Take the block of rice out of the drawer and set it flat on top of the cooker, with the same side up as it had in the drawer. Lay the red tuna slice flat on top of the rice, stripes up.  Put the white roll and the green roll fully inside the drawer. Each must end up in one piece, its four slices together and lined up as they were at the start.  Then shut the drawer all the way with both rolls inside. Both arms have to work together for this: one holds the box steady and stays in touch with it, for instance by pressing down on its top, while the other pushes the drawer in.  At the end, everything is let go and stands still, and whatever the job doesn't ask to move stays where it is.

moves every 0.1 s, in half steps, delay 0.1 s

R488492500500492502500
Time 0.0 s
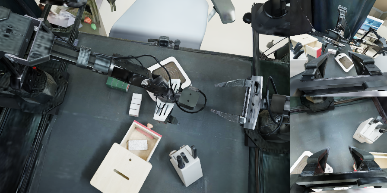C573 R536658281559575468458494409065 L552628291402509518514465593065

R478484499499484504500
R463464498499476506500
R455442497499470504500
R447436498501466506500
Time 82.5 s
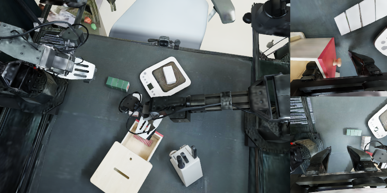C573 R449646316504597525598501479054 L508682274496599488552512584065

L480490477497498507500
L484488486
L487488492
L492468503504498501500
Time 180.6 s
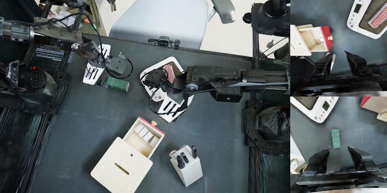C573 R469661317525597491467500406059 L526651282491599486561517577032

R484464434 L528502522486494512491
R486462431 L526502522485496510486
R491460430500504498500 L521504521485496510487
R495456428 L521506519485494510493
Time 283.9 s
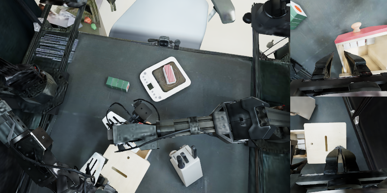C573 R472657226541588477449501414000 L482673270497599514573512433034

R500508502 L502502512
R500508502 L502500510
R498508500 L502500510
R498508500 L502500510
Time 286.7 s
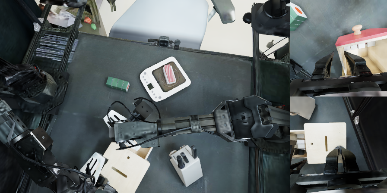C573 R472657226541588477449501414000 L483674271497599514573512433034

R500508502 L501498508
R498508500 L501500506
R500508502 L501498506
R500508502 L501500506
R500508502 L501500506
R498508500 L501500506
R498508502 L501500506
R500508502 L501500504
R498508502 L501500504
R498508500 L501500504
R498508500 L501500504
R498508502 L501500504
R498508502 L501500504
R500506500 L502500502
R498508502 L504500501
R498508500 L506502497
R498508500 L505502495
R498506500 L505504495
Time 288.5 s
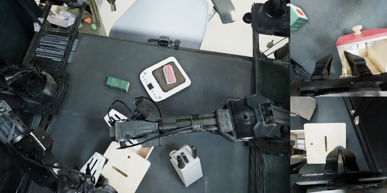C573 R473657226541588477448501414000 L484673271497599514573512433034

R498506500 L505506493
R498508500 L505506491
R496508499 L505506491
R496506499 L505506491
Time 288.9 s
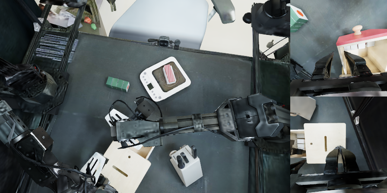C573 R473657226541588477449501414000 L484673272497599514573512433034

R498506500 L504508489
R498506500 L502508490
R498506500 L503508491
R498506500 L502508490
R498506500 L503506491
R498506500 L501508492
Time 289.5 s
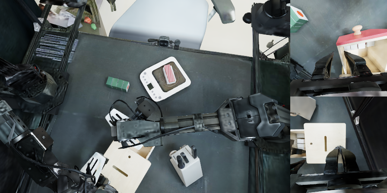C573 R473657226541588477449501414000 L485673272497599514573512433034

R496506501 L501504492
R496506501 L501506492
R496506499 L503506493
R498506500 L503506491
R498506500 L501506492
R498506500 L501504494
R498506500 L501506494
R498506500 L501506494
R496506499 L501506494
R498506500 L501504494
R496508501 L501504494
R498506500 L501504494
R498506500 L501504496
R498506500 L501502496
R496506499 L499502496
R496506501 L501502496
R498506500
R498506500
R498506500
R498506500
R498510500
R498514500
R498516500
R496520501
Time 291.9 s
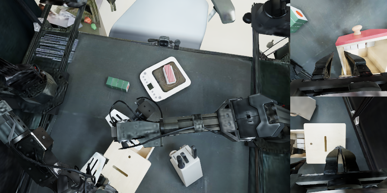C573 R473657226541588476449501414000 L485673271497599515573512433034

R496520503
R497518505
R495516505
R495516505
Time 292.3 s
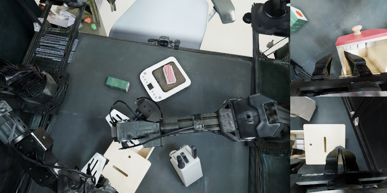C573 R473657225542588476449501414000 L485674271497599515573512433034

R495516505
R495516505
R495516505
R495518505
R495518505
R495516505
R495516505
R495516505
R495516505
R495516505
R495516505
R495518505
R495518505
R495518505
R495516505 L504500499
R495516505 L504500499
R495516505 L504498499
R495516505 L502492500
R495516505 L502490502
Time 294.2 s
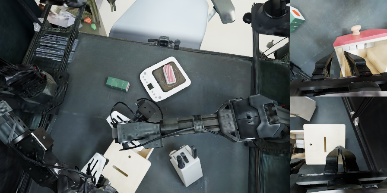C573 R473657225542588476449501414000 L486675271498599514574511433034

R495516505 L503488504
R495516505 L500488502
R495516505 L501490504
R495518505 L499490504
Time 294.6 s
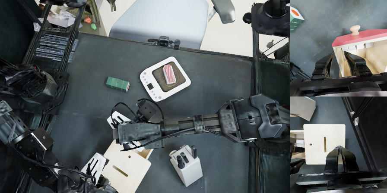C573 R473657225542588476449501414000 L486675270498599514574511433034

R495516505 L499488504
R495518505 L497488505
R495516505 L499490504
R495516505 L499490504
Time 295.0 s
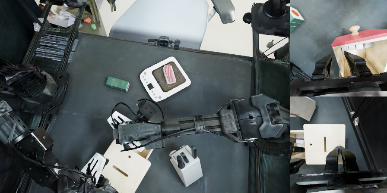C573 R473657225542588476449501414000 L486675270498599514574511433034

R495516505 L497494505
R495516505 L497496505
R495518505 L499496504
R495518505 L499496504
R495518505 L499498504
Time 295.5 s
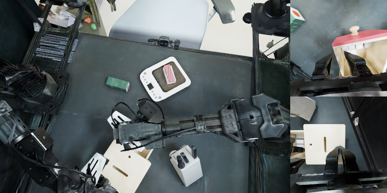C573 R473657225542588476449501414000 L486674270498599515573512433034

R495516505
R495516505 L499498504
R495516505
R495516505
R495516505
R495516505
R495516505
R495516505
R495518505
R495516505 L501500504
R495516505 L503500506
R495516505 L505502507
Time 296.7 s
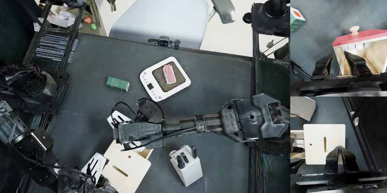C573 R473657225542588476449501414000 L486674270497599514573512433034

R495518505 L507504507
R495516505 L509504507
R495518505 L509506509
R495518505 L509506509500500498506
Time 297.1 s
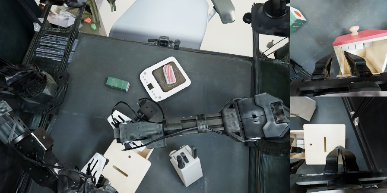C573 R473657225542588476449501414000 L486673270496599514573513433034

R495516505 L509506509499500496506
R495518505 L511506508501500496507
R495516505 L513508506
R495516505 L513508504501500496505
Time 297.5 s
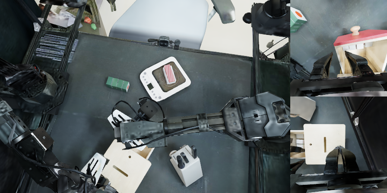C573 R473657225542587476449501414000 L486672271495599514573513433041

R495516505 L511508504
R493518505 L510508502
R493518505 L509508503
R493518507 L509508503
